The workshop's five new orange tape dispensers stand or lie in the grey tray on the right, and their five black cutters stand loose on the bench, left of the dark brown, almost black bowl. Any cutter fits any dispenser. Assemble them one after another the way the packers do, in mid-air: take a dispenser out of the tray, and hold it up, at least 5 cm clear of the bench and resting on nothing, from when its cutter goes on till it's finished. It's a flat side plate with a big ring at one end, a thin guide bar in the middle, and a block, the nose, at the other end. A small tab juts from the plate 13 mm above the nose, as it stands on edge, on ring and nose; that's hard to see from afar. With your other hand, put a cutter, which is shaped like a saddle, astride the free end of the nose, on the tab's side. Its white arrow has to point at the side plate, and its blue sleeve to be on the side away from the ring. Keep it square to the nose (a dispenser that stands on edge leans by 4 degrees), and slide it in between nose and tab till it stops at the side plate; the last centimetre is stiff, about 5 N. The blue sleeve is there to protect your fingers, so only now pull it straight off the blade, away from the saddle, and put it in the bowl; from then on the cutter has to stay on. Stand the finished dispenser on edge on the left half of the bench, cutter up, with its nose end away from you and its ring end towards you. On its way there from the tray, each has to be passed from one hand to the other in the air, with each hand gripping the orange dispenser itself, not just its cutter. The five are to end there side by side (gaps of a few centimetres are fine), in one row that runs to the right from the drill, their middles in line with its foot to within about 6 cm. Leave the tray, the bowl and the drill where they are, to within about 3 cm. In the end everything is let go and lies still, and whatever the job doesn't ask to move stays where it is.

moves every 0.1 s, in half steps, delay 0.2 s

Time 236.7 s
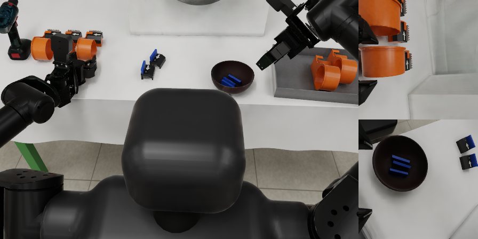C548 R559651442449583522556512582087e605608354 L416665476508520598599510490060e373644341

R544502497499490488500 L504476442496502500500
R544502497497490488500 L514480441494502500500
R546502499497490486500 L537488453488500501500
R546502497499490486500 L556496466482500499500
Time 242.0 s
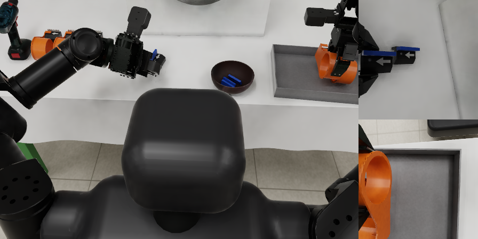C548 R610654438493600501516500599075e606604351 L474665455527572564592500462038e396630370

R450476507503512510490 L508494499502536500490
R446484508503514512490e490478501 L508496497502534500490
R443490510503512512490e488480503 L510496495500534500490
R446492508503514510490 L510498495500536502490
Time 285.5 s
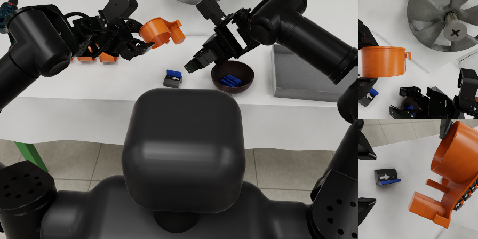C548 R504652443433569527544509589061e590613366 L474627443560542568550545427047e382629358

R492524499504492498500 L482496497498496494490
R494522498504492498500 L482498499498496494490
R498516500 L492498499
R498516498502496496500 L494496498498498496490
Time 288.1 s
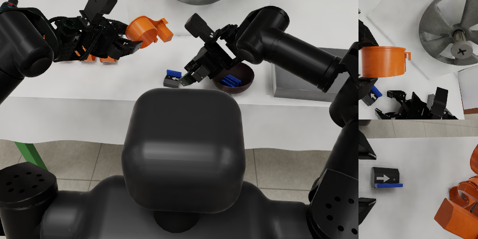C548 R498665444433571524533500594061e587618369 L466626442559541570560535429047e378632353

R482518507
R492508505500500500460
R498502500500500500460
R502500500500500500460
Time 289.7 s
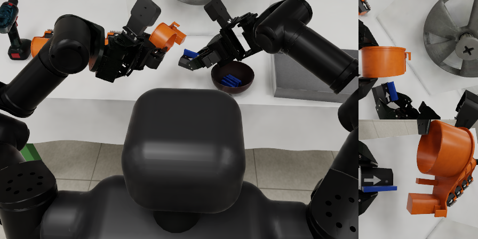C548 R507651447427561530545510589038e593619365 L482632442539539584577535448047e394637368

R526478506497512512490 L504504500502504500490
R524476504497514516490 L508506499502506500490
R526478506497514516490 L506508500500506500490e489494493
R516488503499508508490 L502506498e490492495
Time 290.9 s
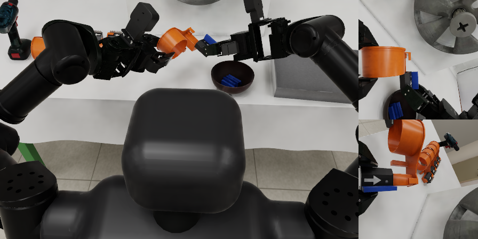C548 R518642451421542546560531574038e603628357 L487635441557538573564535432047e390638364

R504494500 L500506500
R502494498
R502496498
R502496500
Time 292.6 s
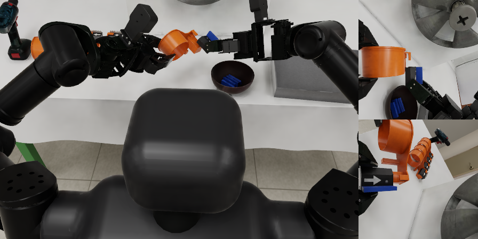C548 R519641452423539550563535570038e604629356 L488636441560538570561535429047e388637363

R490504497502502498490
R490502495
R490504495506502494490
R494506500511506487490
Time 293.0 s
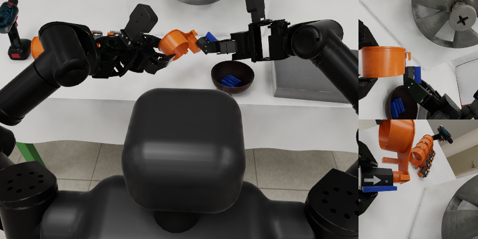C548 R517642452424541551564533569038e604629357 L488636441560538570561535429047e388637363

R490508501515506483490
R492512501515506483490
R490510503509504487490
R490506505506502494490
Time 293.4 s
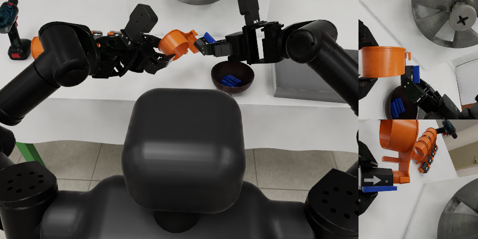C548 R516642452430543558570521569038e604629357 L488636441560538570561535429047e388637363

R489502509
R489500509
R491500509
R493498509
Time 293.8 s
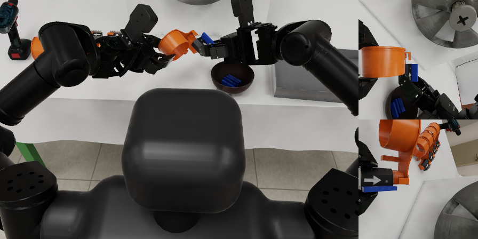C548 R515643453433543560571515568038e603629357 L488636441560538570561536429047e388637363

R491498511
R491500509
R493500509502498500490
R493496511
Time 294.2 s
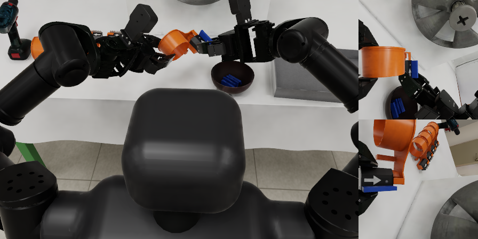C548 R513642455433543560572515568038e601629359 L488636441560538570561536429047e388637363

R493496509
R493496509
R491496511502498500490
R493496509
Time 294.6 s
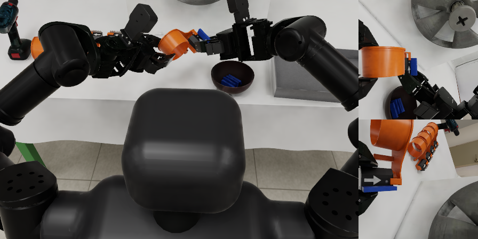C548 R512641456433543560571515569038e600628360 L488636441560538570561536429047e388637363

R493496509
R491494511502498500490
R493494511
R495494508502502502490
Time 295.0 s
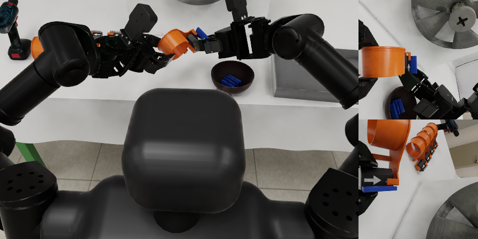C548 R511641457432543559570514570038e599628361 L488636441560538571561536429047e388637363

R496496506
R498496504
R498496504
R498496504
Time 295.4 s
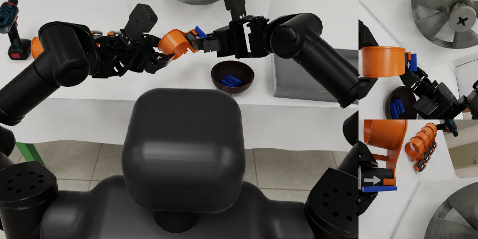C548 R510641458432542560570514570038e598628362 L488636441560538571561536429047e388637363

R498496502
R498496502
R498496502
R498496502
R498496502500500500514
R500496502500500500513
R500496502500500500511
L498498504
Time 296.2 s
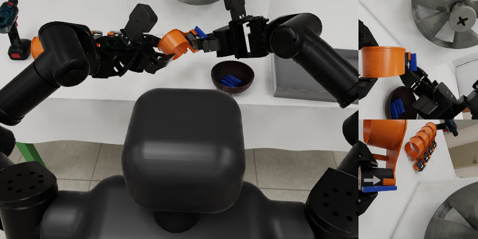C548 R510640458432542560570514570042e598628362 L488636441560538570561535429047e388637363

R504490498500502500500 L496496504
R508476495498504498500 L496496504
R512466495 L498496504
R516464503 L498498504
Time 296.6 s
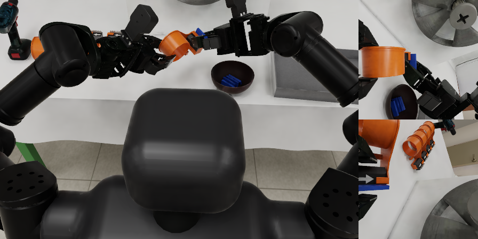C548 R510638459433542561571514569050e598627362 L488636440561538570560535428047e388637363

R515484511500500500487 L496496504
R511500519500498500487 L496496504
R503510514498498500470 L496496504
R496512506498500500476 L496496504
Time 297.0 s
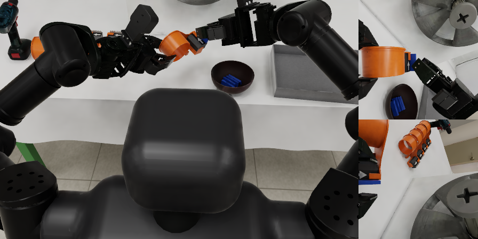C548 R514632460433542562572514568043e598624362 L489636440561538570560535428047e388637363

R494510500498500500469 L496496504
R496510498498500498479 L496496504
R498510498498498498491 L496498504
R498508498 L496498502
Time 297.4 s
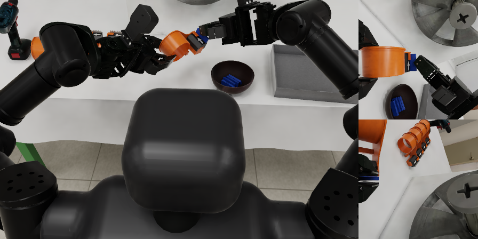C548 R514632462433541562572514568008e597623363 L489636440561538570560535428047e388637363

R496508500 L498498502
R494506502 L498498502
R498500500
R500496498
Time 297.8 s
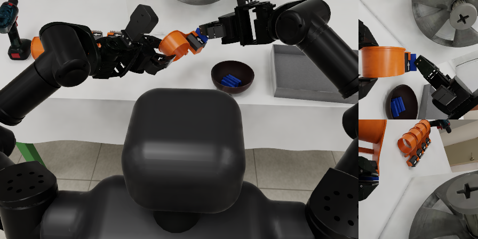C548 R513632462433542561572514568005e596623363 L488636440560538570560535429047e388637363

R504486496
R508480495
R512466493
R515462491
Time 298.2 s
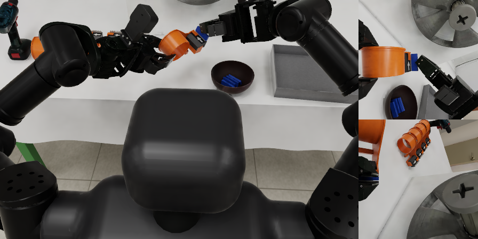C548 R514630462433542561571514569005e596622363 L488636441560538570561535429047e388638363

R529474482496500498496e508490493 L485506513500492496490
R540492473490498497496e515494489 L472512526501482492490
R542524473485496493496 L468516530499478490490
R538546473483496491496 L470518528499478488490
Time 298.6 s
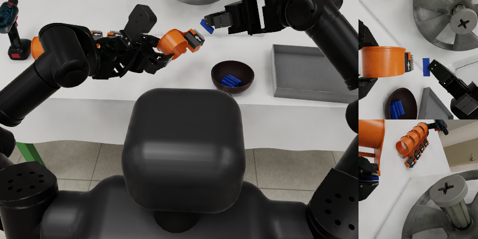C548 R518624459433544560571515569005e597619362 L486636442558536573564535432047e388639362

R540560475481496489496 L468514530499478488490
R538560473481496489496 L470518528499480490490
R540560475481496489496 L470516530499478490490
R538562473479496491496 L470516528499478490490
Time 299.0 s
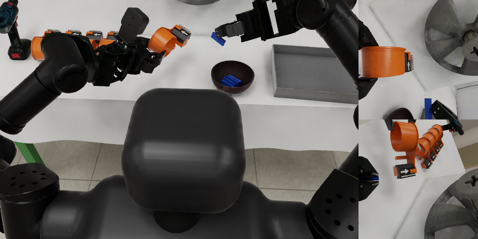C548 R525632453434554552570518569005e600618360 L479639449548532582577530443047e388643360

R537562477481498491496 L470516528499480488490
R533564480485496491496 L470516530499478488490
R527570482487496493496 L470518530499478490490
R521576485490498495496 L472516528499480490490
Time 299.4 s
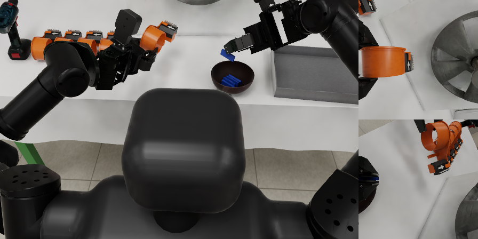C548 R532643449436564543569522569005e602618359 L472642455536529589587524457047e388648359

R509572489494500496496 L468516528499478490490
R505568492 L468516530499478490490e520532499
R502542494496498500515 L470516530499478490490e522532501
R504520496496498498515 L468516528499478488490
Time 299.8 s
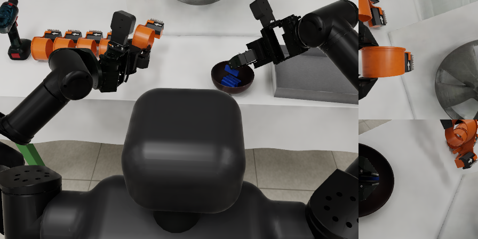C548 R536656447438568540569523568005e604622357 L466645461523527594594518472047e390652358

R502504498498500500512 L470518528501480490490
R500504496 L470522528501482492490
R500480494 L479524521500488494490
R502456494 L483524517498492496490
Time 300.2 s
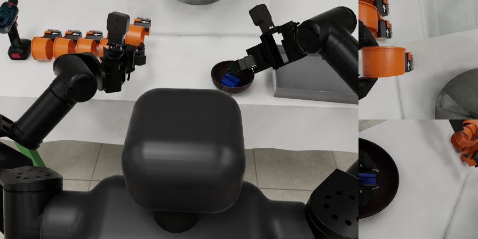C548 R536659447438568539569524568018e604623357 L459648467510525596598511487047e394657358

R501440492 L489522513500494496490
R503446486 L491520511
R507450480 L496520506
R508450473 L496516506
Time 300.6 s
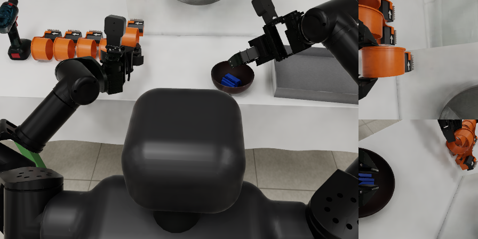C548 R537650445438568538569524568019e604620357 L455652471505524597599508493047e395659358

R510458469500500498531 L496514506
R510466469500500498531 L496512504
R508476473500498500522 L496510502
R505488486500500500507 L498506502
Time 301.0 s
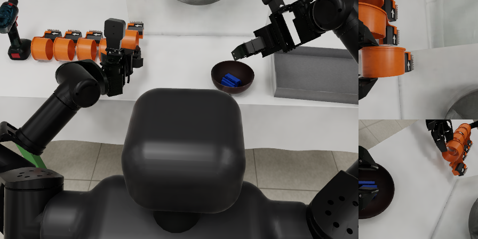C548 R538640440438568539569524568036e605615355 L455655472505524597599508492047e395660357

R503492486e509480487 L500506502
R505492484e511476485 L500504502
R509494485 L500506502
R507498487 L500506502
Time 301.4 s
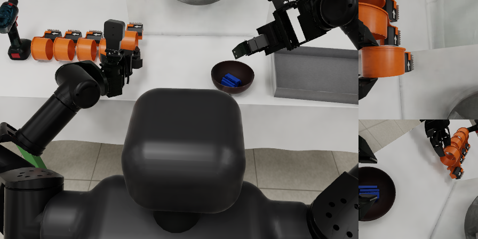C548 R539636437438568539569524568050e607613353 L454656472505525597599508493047e395660357

R505496486 L500506500
R505494488 L500504500
R503494488e507480487 L500504502
R503496490e507478487
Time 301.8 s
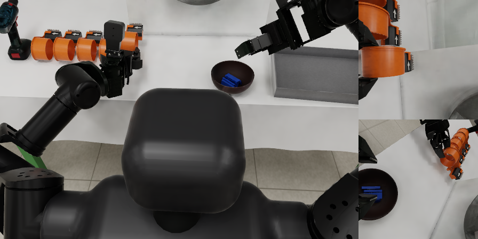C548 R540635435438568539569524568050e608611351 L454657472505525597599508493047e395661357

R505504492
R502506494
R500504496
R500506498
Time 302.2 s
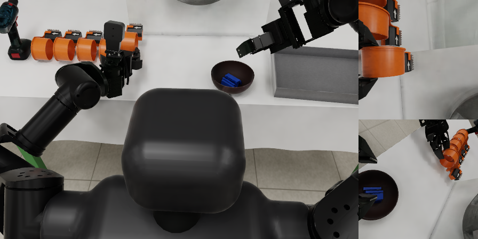C548 R540633434438568539569523568050e609608349 L454657473505525597599508493047e395661357

R500506498
R500506498
R500506498
R500506498
R500504498
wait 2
L500518500
L500536500
L500544500500500500490
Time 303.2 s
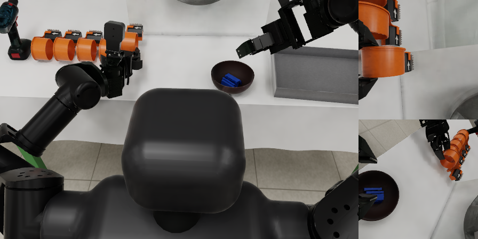C548 R540634434438568539569524568050e609608349 L454657473505524597599508493047e395661356

L500538500
L500526498
L500518498
L500506500
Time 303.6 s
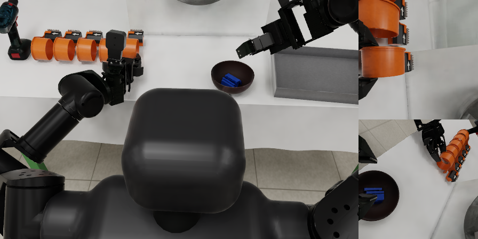C548 R540634434438568539569524568050e609608349 L454664473505524597599508493047e395663354

L500506500
L500506500498500502515
L500506498498500502515
L500506498498500500513
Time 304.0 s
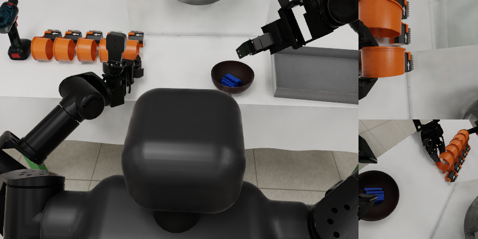C548 R540634434438568539569524568050e609608349 L454665473505523597599508493047e395664354

L498502498500500500505
L498492474
L497480450
L496470442
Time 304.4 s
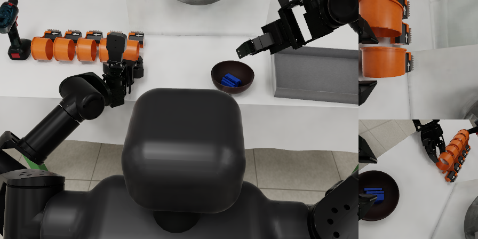C548 R540634434438568539569524568050e609608349 L454665472505523597599508493060e394664353

L492466444
L485456457500500500540
L480446467500500500540e481488489
L474438476500500502532e484486495
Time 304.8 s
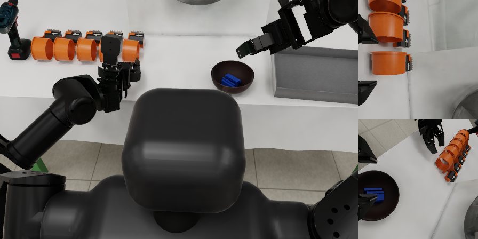C548 R540634434438568539569524568050e609608349 L453659461505524597599507493065e389662350

L473438480500500500514
L473436482
L473434482
L473434480
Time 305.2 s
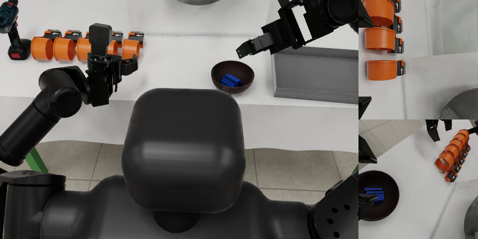C548 R540634434438568539569524568050e609608349 L448648456505525597599507493102e385659348

L473434480
L483458489
L494482496
hold
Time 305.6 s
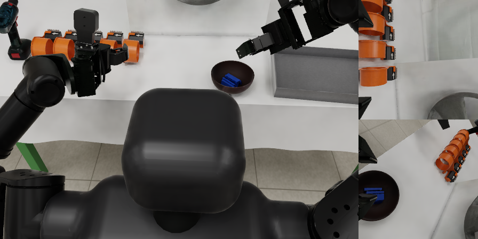C548 R540634434438568539569524568050e609608349 L443636453505524597599507493103e382653348

hold
hold
hold
hold
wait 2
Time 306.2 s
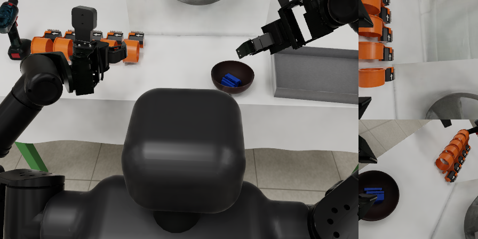C548 R540634434438568539569524568050e609608349 L443635453505524597599507493103e381653348

hold
hold
hold
hold
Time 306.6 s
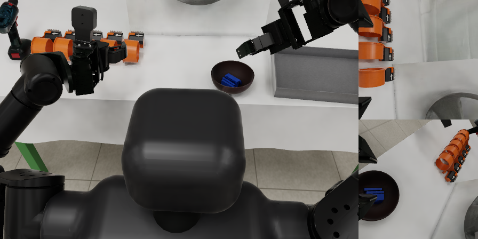C548 R540634434438568539569524568050e609608349 L443635452505524597599508493103e381652348

hold
hold
hold
hold
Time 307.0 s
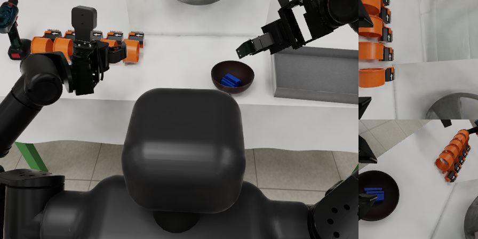C548 R540634434438568539569524568050e609608349 L443635452505524597599508493103e381652348

done
